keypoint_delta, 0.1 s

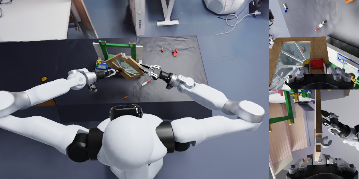R 29 853 451, -93 -20 32, -31 -10 -95, 25. L -118 947 468, 69 55 46, -67 74 12, 34. Camera 1167, -1 94 34, 100 1 0

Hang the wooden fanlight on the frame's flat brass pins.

R484495506500500503498498494 L500500500523475496477525504
